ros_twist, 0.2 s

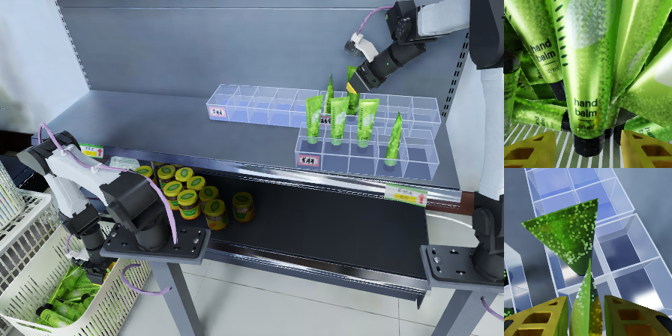R 458 -92 571, 27 66 -70, 91 -42 -4, 19. L 122 608 95, -17 -3 -98, 98 -14 -17, 40. Camera -416 1 1016, 75 17 -64, 16 -98 -8

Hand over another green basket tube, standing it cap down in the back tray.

right_twist: {linear: {x: 0.001, y: -0.003, z: -0.038}, angular: {x: 0.00, y: 0.00, z: -0.03}}
right_gripper: {position: 0.000}
left_twist: {linear: {x: -0.008, y: -0.004, z: -0.038}, angular: {x: 0.01, y: -0.01, z: 0.01}}
left_gripper: {position: 0.039}
